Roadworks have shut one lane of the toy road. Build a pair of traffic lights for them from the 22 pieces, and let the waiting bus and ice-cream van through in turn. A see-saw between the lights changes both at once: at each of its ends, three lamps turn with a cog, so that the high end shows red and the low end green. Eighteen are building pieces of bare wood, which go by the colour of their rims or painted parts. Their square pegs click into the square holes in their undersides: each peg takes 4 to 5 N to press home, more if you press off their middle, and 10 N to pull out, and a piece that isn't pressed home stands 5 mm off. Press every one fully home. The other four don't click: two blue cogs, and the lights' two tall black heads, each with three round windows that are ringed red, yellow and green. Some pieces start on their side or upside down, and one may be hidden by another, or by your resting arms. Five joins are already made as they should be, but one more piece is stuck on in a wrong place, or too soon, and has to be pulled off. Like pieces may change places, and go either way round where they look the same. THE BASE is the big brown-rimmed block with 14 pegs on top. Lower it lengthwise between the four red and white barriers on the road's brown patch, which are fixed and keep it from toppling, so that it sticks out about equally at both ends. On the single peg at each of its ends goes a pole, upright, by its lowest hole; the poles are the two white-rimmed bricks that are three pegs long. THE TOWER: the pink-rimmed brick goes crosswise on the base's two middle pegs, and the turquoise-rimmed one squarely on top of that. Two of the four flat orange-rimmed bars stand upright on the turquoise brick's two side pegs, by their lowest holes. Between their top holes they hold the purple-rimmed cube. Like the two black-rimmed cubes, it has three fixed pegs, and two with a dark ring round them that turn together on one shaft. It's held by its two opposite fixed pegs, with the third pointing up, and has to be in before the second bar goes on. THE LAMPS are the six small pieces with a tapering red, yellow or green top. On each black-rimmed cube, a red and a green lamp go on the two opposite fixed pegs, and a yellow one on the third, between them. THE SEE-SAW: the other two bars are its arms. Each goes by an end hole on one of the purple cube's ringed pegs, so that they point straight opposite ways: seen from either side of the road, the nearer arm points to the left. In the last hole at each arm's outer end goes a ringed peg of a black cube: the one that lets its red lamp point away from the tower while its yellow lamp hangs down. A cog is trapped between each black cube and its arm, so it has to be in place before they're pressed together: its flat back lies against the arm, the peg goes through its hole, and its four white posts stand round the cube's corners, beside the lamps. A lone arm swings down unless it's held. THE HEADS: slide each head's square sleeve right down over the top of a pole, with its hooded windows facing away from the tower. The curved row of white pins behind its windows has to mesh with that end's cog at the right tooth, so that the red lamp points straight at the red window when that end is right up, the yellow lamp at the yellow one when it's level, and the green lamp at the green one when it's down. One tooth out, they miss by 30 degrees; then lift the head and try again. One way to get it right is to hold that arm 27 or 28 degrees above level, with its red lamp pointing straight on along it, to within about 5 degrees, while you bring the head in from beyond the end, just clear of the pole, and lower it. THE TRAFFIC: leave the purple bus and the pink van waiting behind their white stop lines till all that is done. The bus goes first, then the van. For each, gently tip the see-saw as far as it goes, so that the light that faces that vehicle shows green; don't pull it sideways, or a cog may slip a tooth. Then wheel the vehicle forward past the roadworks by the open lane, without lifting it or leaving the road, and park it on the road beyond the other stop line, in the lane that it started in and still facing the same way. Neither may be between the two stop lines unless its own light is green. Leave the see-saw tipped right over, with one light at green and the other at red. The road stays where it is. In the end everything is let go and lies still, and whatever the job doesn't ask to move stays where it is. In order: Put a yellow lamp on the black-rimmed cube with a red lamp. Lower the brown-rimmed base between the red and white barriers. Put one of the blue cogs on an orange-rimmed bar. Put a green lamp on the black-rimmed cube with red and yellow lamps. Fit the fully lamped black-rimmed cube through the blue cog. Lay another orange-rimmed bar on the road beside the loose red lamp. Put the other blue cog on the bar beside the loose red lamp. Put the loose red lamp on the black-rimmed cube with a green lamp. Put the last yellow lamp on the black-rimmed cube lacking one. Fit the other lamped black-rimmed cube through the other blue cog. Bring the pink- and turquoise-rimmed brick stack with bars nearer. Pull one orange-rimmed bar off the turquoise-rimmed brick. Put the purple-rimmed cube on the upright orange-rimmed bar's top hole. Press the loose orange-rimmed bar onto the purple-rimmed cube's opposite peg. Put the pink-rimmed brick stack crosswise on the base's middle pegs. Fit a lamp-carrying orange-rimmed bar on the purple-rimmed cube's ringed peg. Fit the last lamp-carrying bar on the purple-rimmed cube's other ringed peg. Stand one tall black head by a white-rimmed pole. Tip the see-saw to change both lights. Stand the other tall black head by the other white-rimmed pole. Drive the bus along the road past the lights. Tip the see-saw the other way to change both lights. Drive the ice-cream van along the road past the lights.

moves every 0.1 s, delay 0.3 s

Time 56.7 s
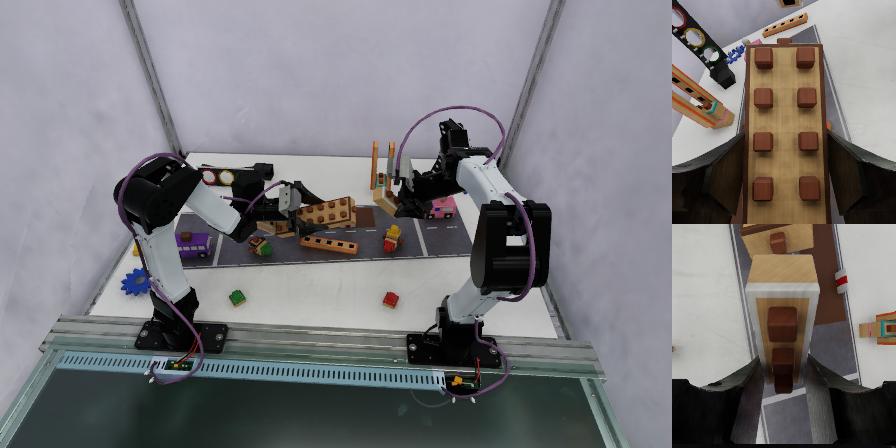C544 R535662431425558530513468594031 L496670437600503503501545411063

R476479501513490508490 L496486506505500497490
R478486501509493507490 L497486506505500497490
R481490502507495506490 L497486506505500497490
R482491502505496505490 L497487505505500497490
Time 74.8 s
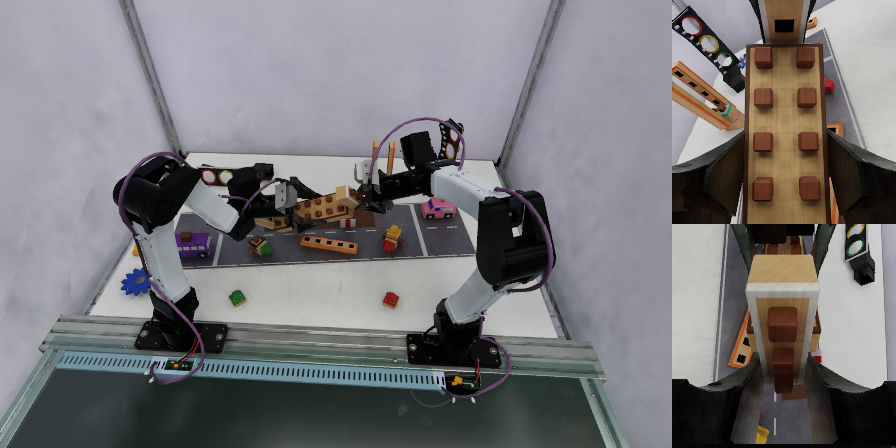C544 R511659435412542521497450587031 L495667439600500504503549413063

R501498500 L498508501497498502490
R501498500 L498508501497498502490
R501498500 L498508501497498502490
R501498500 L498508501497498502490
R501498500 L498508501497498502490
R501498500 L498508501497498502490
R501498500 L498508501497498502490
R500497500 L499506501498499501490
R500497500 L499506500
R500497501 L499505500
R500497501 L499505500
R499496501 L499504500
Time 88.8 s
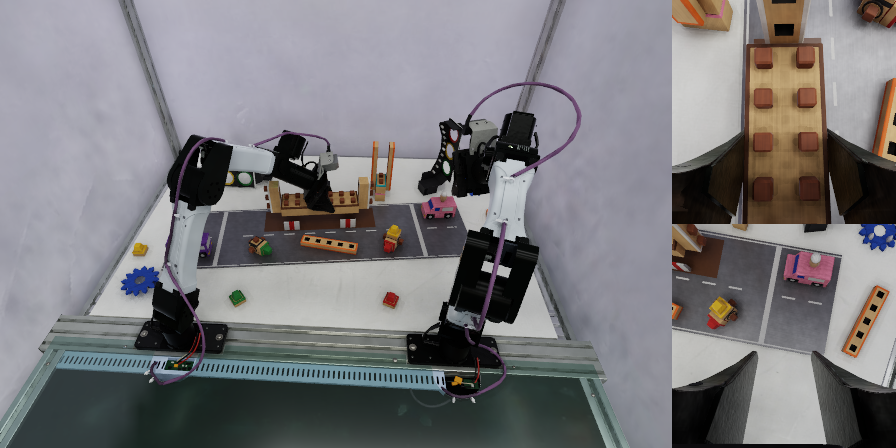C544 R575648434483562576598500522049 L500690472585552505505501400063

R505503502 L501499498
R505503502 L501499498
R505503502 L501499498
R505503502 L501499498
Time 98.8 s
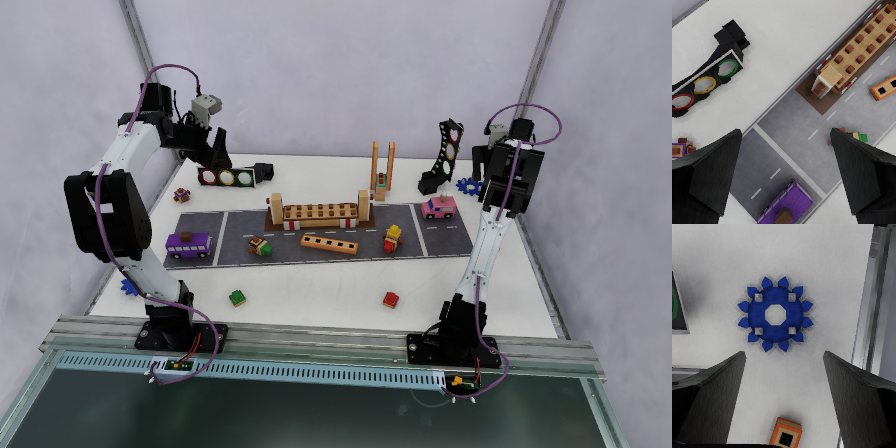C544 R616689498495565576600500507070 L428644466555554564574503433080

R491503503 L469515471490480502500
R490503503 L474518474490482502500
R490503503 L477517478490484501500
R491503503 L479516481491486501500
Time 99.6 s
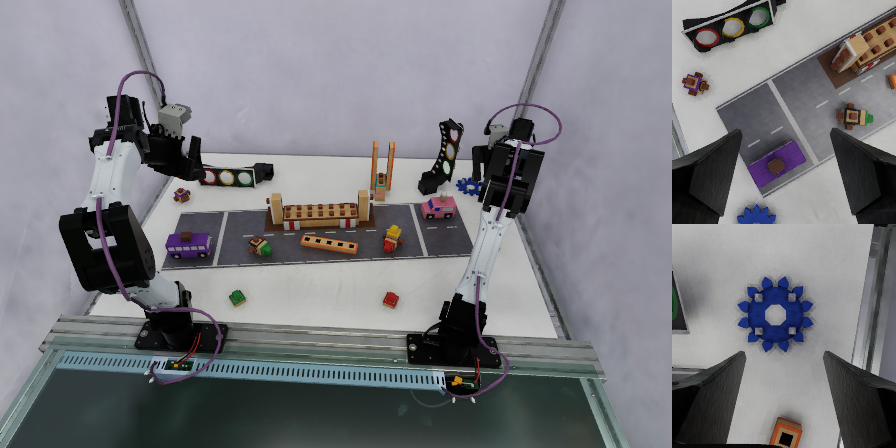C544 R616689498495565576600500507070 L412644453536556574590502456080

R491503503 L484517485492488502500
R490503503 L486516486492489501500
R490503503 L487514488493490501500
R491503503 L488512491493491501500
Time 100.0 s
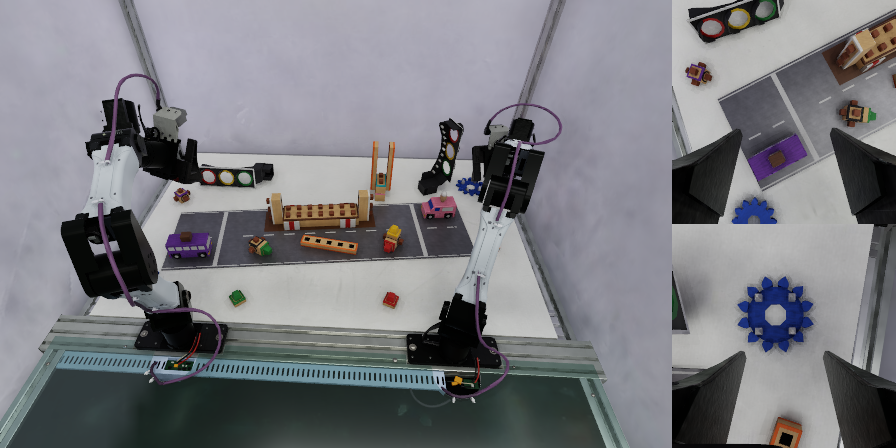C544 R616689498495565576600500507070 L410645451533557576591502459080

R493503502 L490512492493492501500
R495503501 L490512492493492501500
R495503502 L490512492493493501500
R495503501 L490512492493493501500
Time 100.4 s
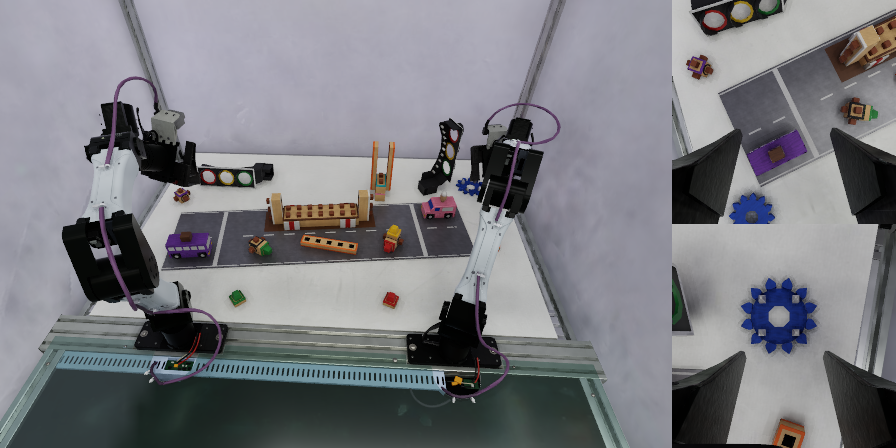C544 R615689499494565576600500508070 L409646449531557576592502462080

R495503501 L491512492493493501500
R495502501 L491512492493493501500
R495502501 L491512492493493501500
R495502501 L491512493493493501500
R495502501 L491512492493493501500
R495502501 L492512492493493501500
R495502501 L492512492493493501500
R495502501 L491512492493493501500
R496502501 L491512493493493501500
R497502501 L491512493493493501500
R499502500 L491512492493493501500
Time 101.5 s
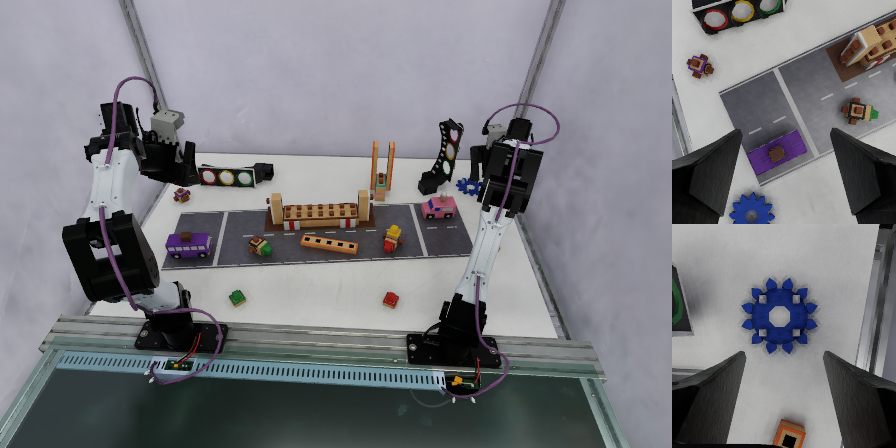C544 R614689499494565576600500508070 L409646449530557576592501462080

R500502500 L491512493493493501500
L491512492493493501500
L491512492493493501500
L491512492493493501500
L491512492493493501500
L491512492493493501500
L492511493494494501500
L494508495495495501500
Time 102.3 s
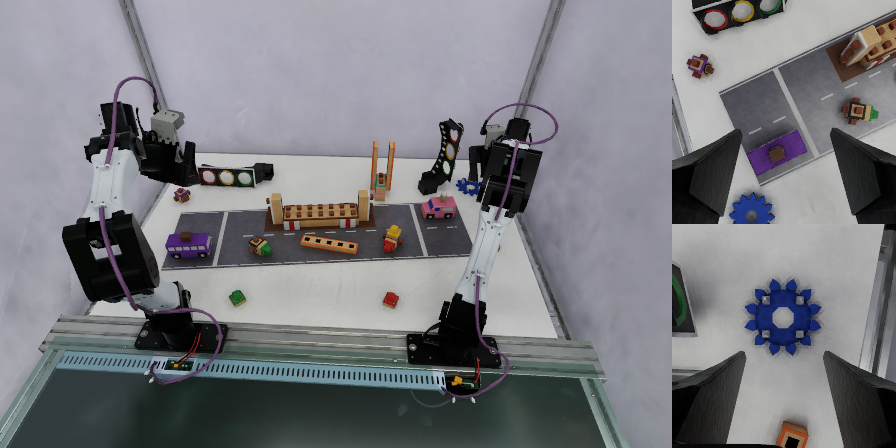C544 R614690499494565575600500509070 L409646449530557576592501462080

L496504497497497501500
L498502499
hold
hold
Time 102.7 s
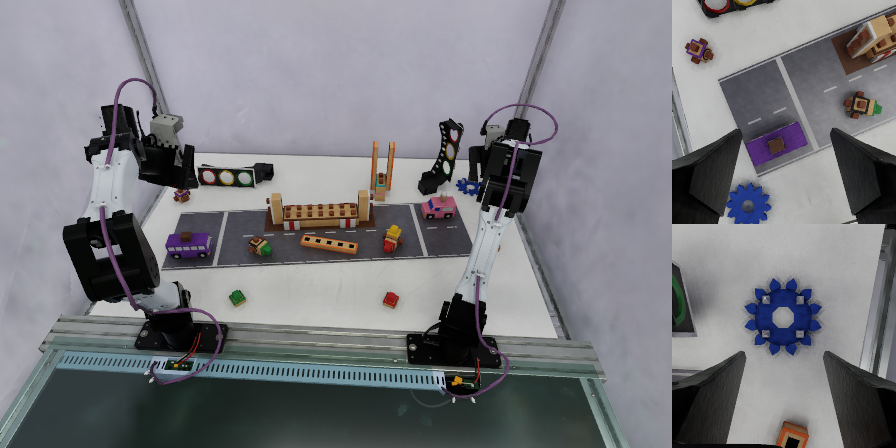C544 R614690499494566575600500509070 L407648448526561574594500466080

hold
hold
R499503501
R498506503
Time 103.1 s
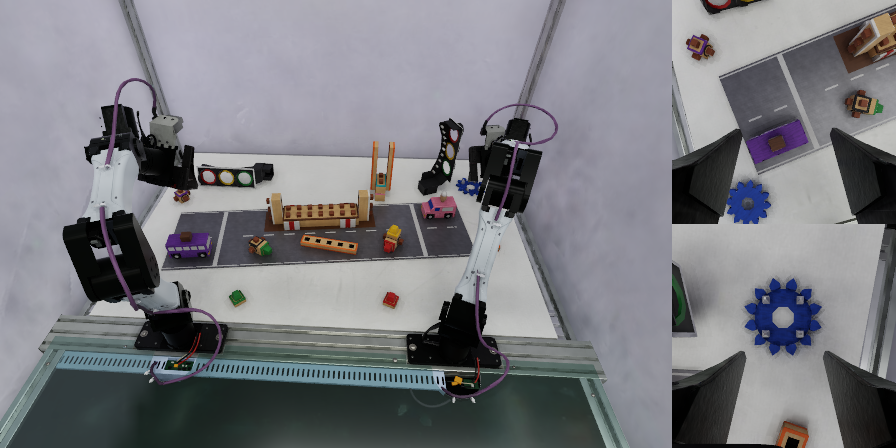C544 R614690499494566575600500508070 L407649447525562574594500467080

R497514506
R496520508
R497517506
R498516506
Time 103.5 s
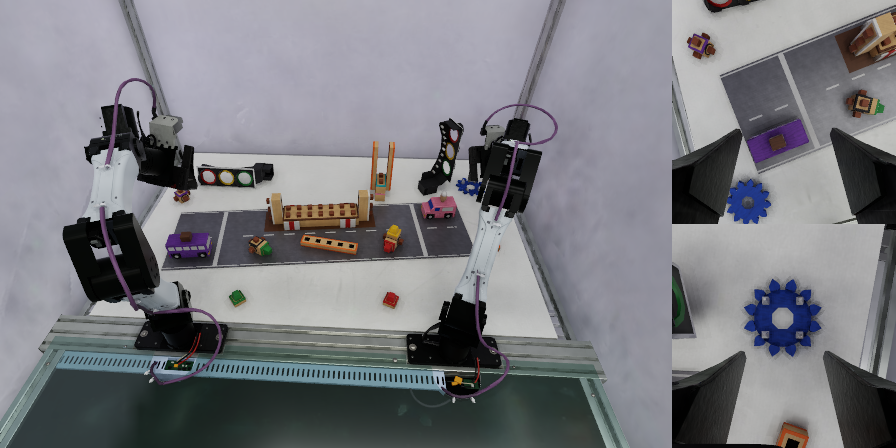C544 R614690500494565575600500508070 L406649447525562574595501468080

R499512505
R499511506
R499509504
R499508504
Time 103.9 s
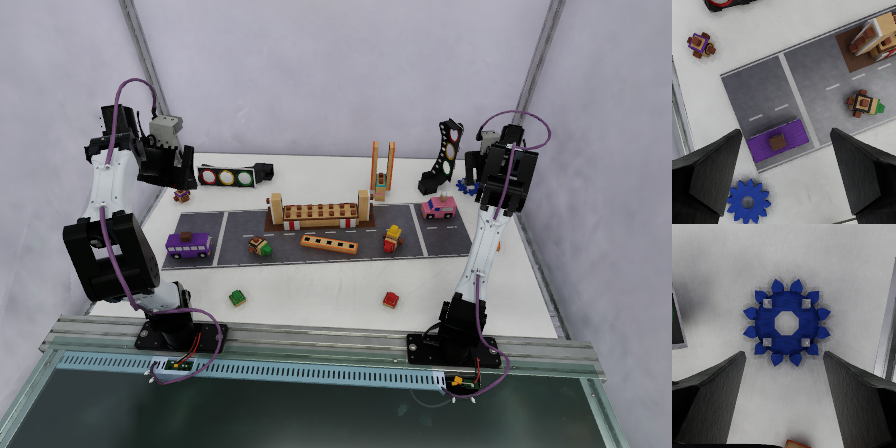C544 R613696502493566575600500509070 L406649447525562574595501468080

R499507504
R500507504
R500506504
R500505504
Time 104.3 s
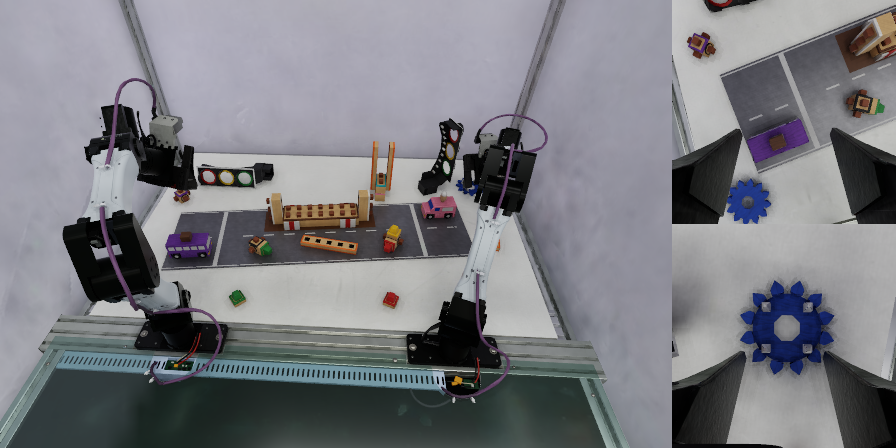C544 R612699503493566575600500509070 L406649447525562574595501468080

R500504505
R500502504
R500500503
R500499502
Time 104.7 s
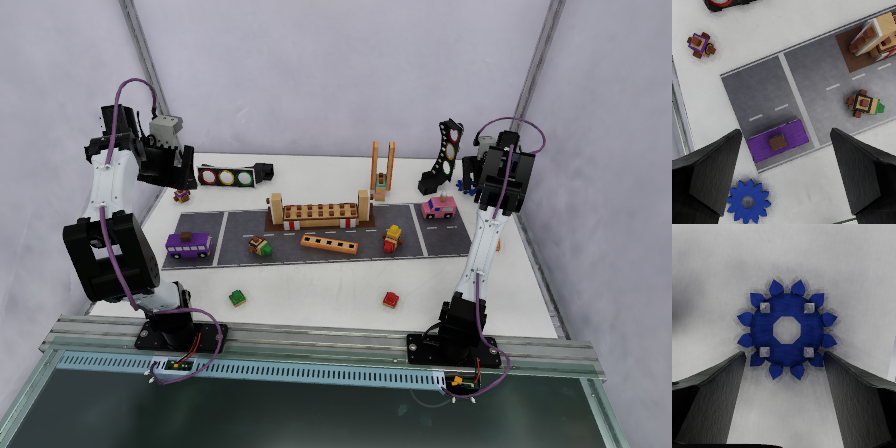C544 R612702503493566575600500508070 L406649447525562574595501468080

R500498501
R500498501
hold
hold
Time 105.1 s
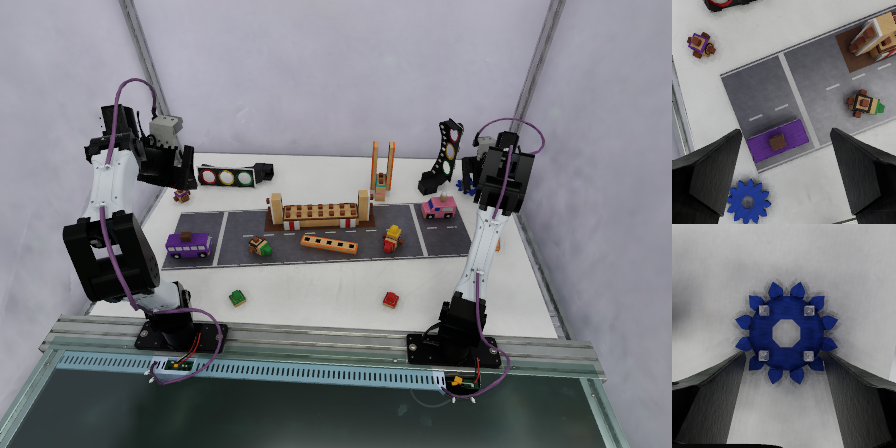C544 R612702504494566575600500508070 L406649447525562574595501468080

R500498501
R500499501
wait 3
R500499501500500500460
R499499501500500500460
R499499500500500500460
R499501499499500501460
R499502499499500501460
R499501499499500501460
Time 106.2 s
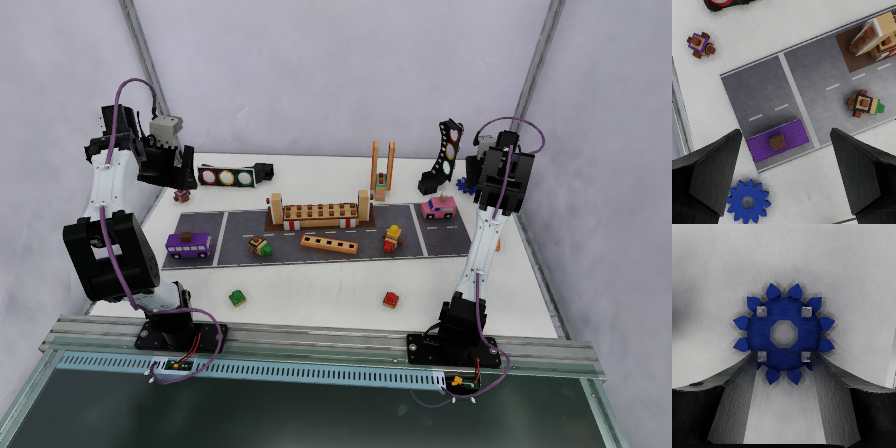C544 R612702505494565575600500508048 L406649447525562574595501468080

R499502498
R499502498
R499502498
R499503498
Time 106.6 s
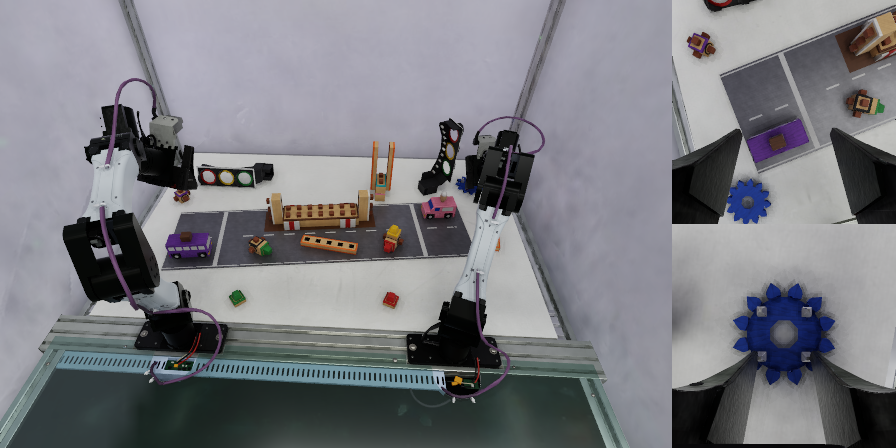C544 R612702505494565576600500508048 L406649447525562574595501468080

R499503498
R499503498
R499502498
R499502498
R499502498
R499502497
R499502497
R499503497
R499502497
R499502497
R499503497
R499502497
R499503497
R499502497
R499502497
R499502497
R499502497
R499502497
R499502497
R499502497
R499502497
R499502498
R499502498
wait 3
R500496500
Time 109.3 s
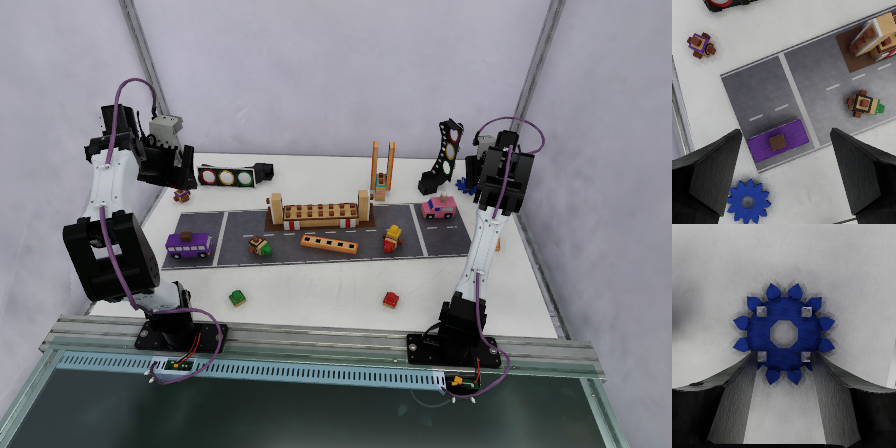C544 R612702505494566575600500508048 L406649447525562574595501468080

R500491500
R500481499
R501471498501500499490
R502465492501499497490
R503459487501499496490
R503453480502498494490
R504451474502497492490
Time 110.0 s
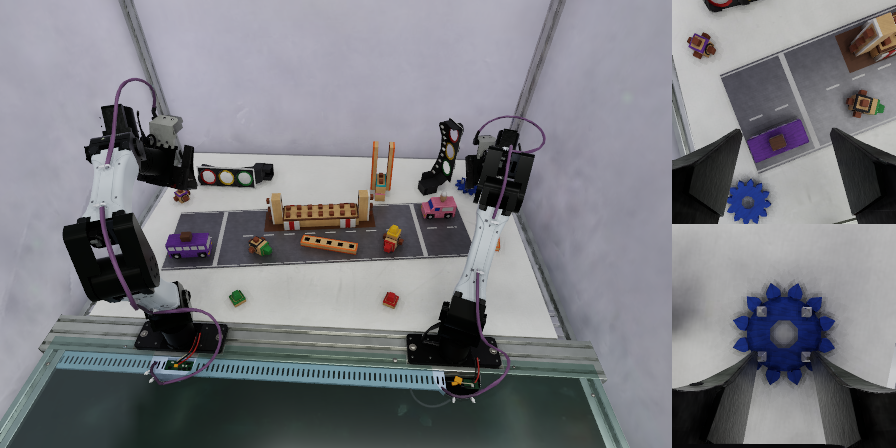C544 R612702504493568573600502508048 L406649447525562574595501468080

R501456467502496492490
R500465463500495493490
R497471462499495496490
R495472463499495498490
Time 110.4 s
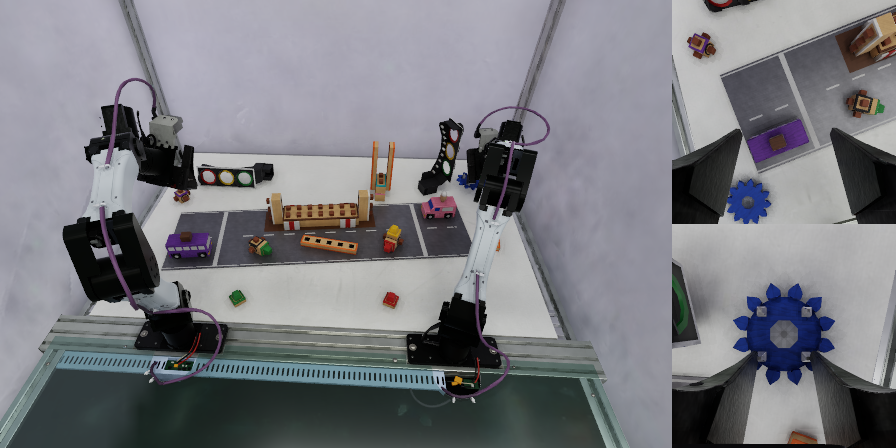C544 R611694501493568573600500510048 L406649447525562574595501468080

R489472464499494500490
R483471465500493501490
R479472467500491503490
R476473468500491504490
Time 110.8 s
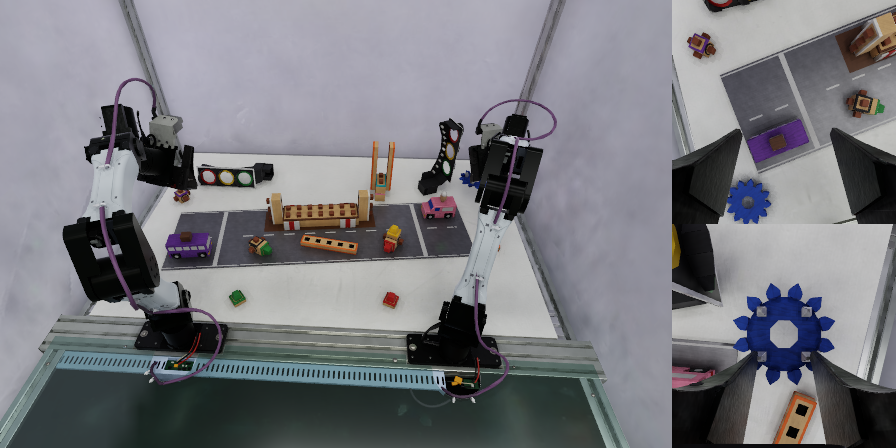C544 R609684491493569572599496513048 L406649447525562574595501468080

R473477470500490506490
R471482470499490507490
R466486472498489507490
R462489475498488507490
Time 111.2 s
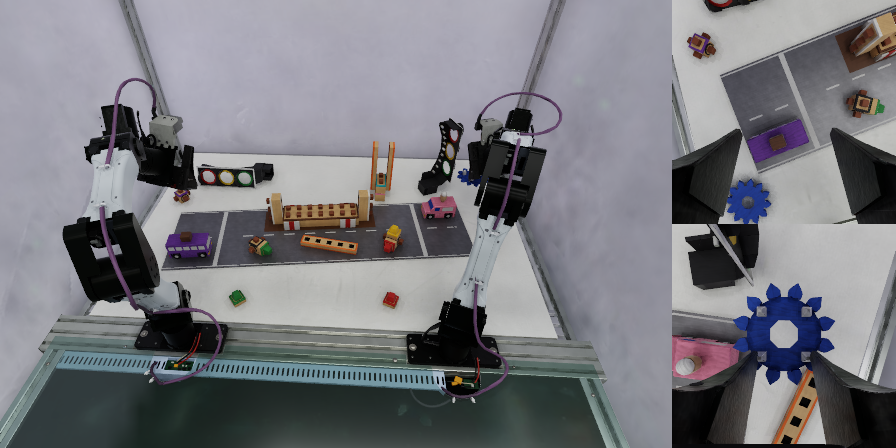C544 R603676484488569572598498519048 L406649447525562574595501468080

R459491477498488507490
R454493478499486508490
R452493478499486508490
R454493478499486508490
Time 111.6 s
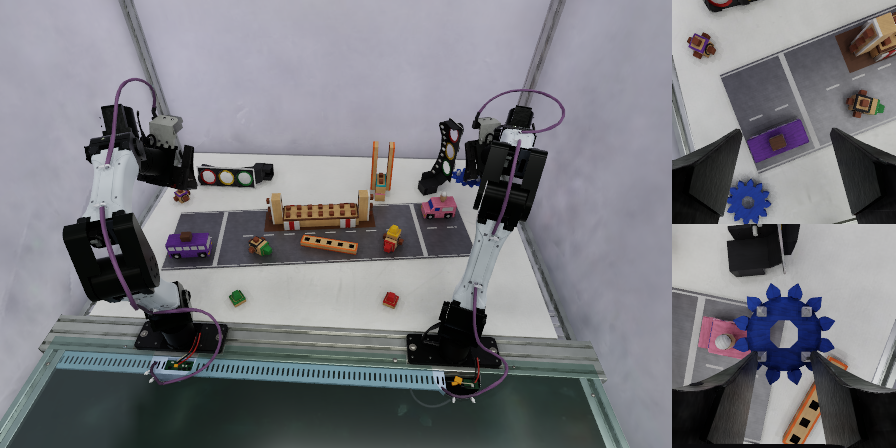C544 R597673478479569569597505524048 L406649447525562574595501468080

R456492478499486507490
R457492478499486507490
R457493477499486507490
R457494476499486507490
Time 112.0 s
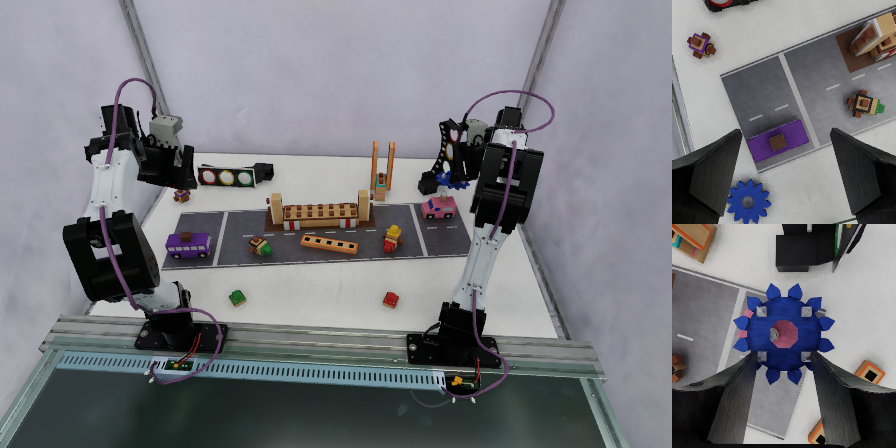C544 R586672474469569566594511533048 L406649447525562574595501468080

R456496476499485506490
R455497475500484506490
R451498474500482505490
R449499471500481505490
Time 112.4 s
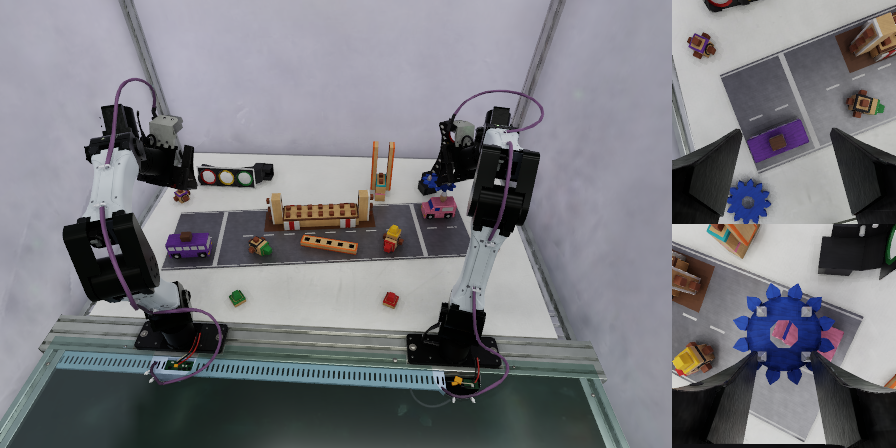C544 R574671470458568560589517543048 L406649447525562574595501468080

R456498474501483504490
R456499473502483504490
R457500472502483504490
R457501472502483504490
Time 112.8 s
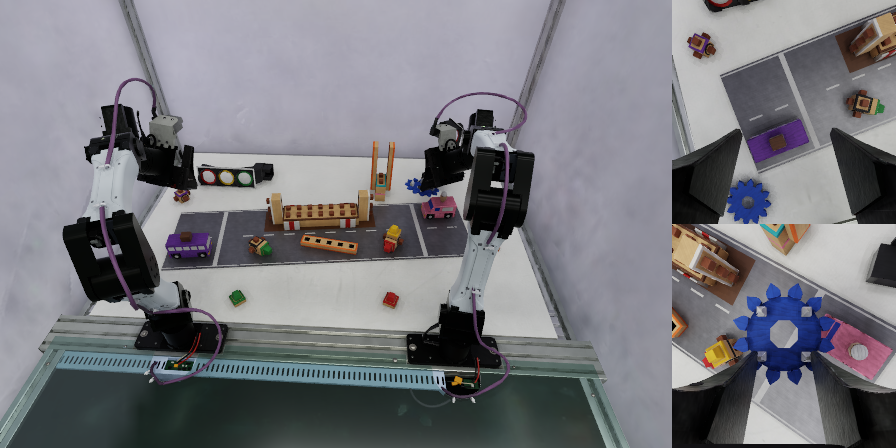C544 R561671465448567552581521555048 L406649447525562574595501468080

R455501472503481503490
R455503472504480503490
R466501477504484502490
R468502478505485502490
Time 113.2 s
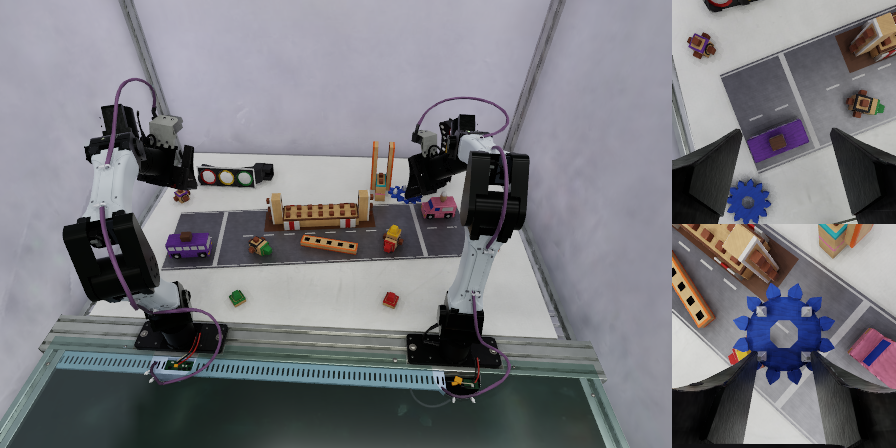C544 R549672459440566544572522565048 L406649447525562574595501468080

R469502480507485501490
R466505477508483501490
R462507477509481500490
R463508477510480499490
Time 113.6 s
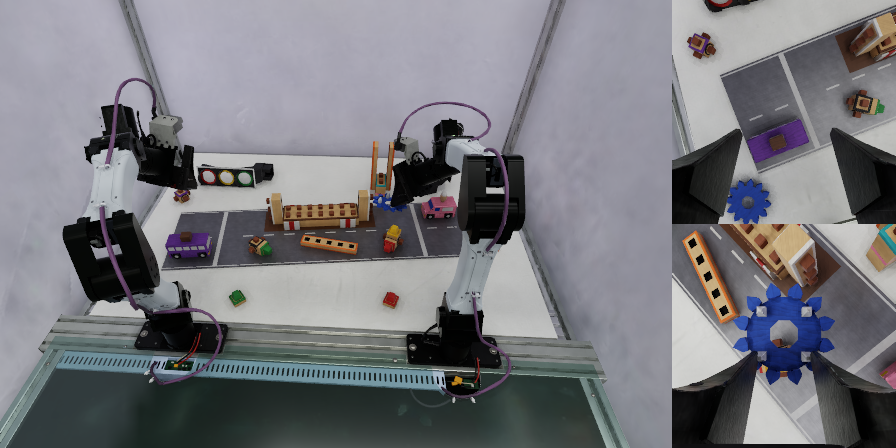C544 R540674454434566537564522574048 L406649447525562574595501468080

R463510477512480499490
R463512475513479498490
R465512476514480498490
R474508483512484498490
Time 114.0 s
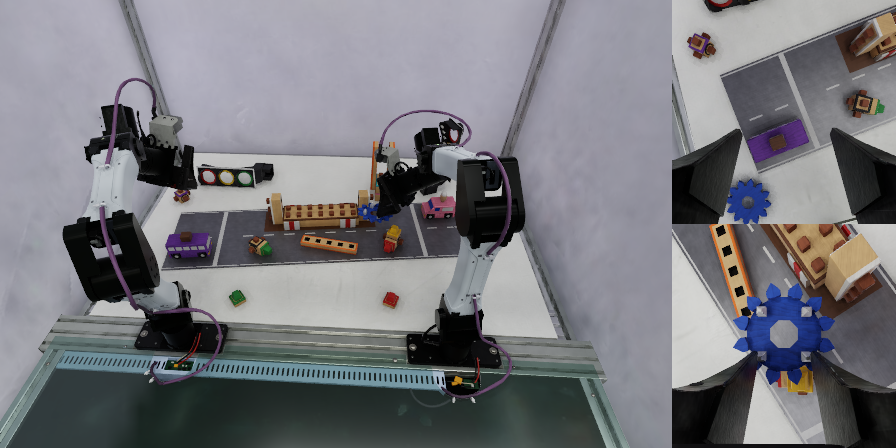C544 R528678448430566527550517585048 L406649447525562574595501468080

R482509487511487498490
R488511491510490498490
R490513490509491498490
R492510491508493499490
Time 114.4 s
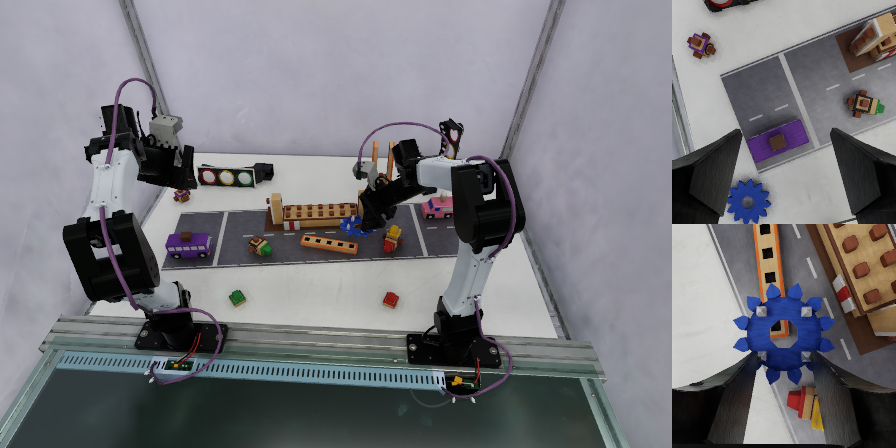C544 R517682441427565519533510594048 L406649447525562574595501468080

R496509495507495499490
R499509498506496500490
R500509498505497500490
R500511497504497500490
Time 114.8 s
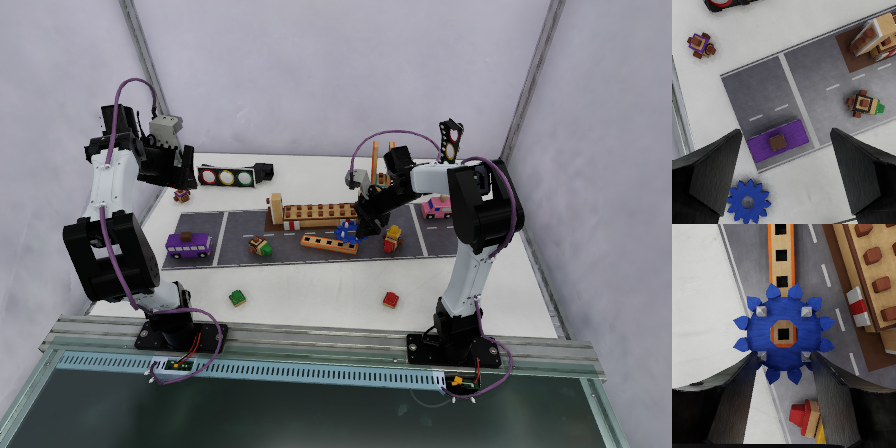C544 R514686438426566517526505596048 L406649447525562574595501468080

R500512496503498500490
R500513496502498499490
R500514496502498499490
R500513496
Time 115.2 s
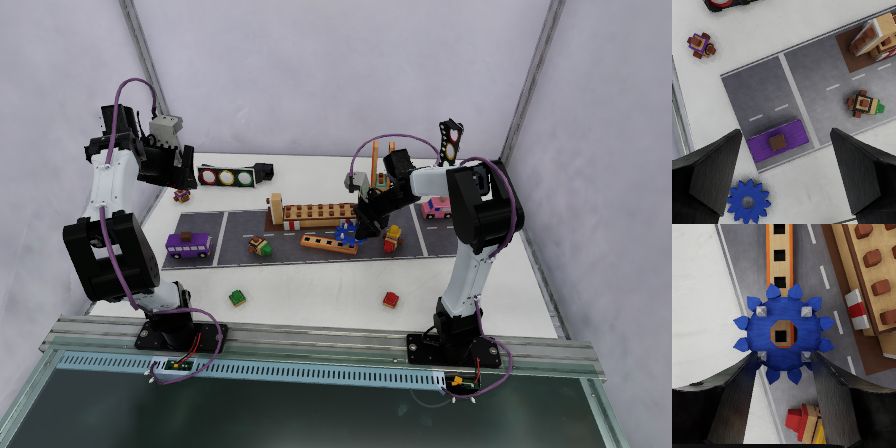C544 R514687439426565518525502597048 L406649447525562574595501468080

R501512495
R501511495
R501510495
R501510495
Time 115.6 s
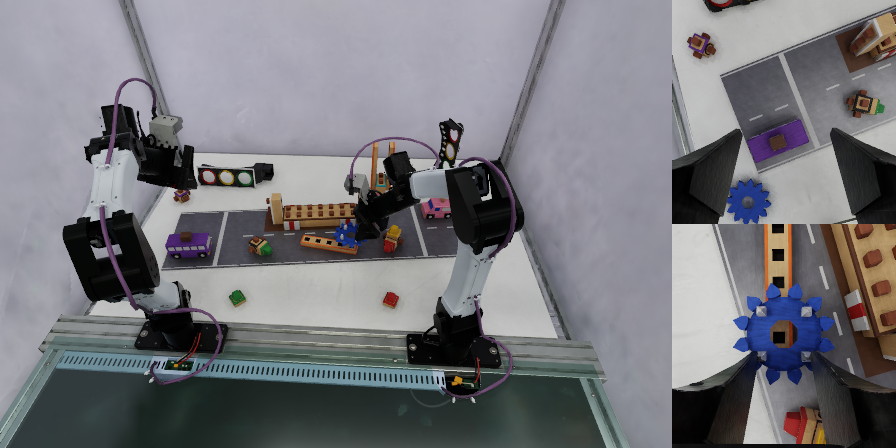C544 R513689439426564519525501597048 L406649447525562574595501468080

R501510494
R501510494
R501510494
R501510494
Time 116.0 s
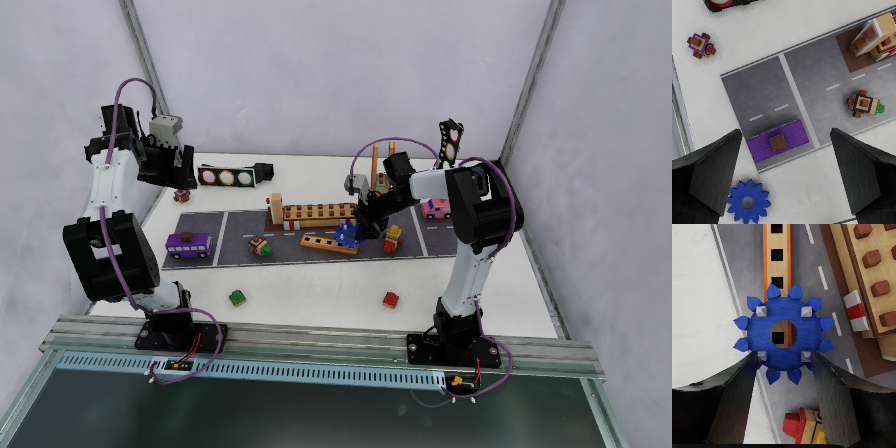C544 R513689439426564519525500597048 L406649447525562574595501468080

R501510494
R501510494
R501509494
R501505497
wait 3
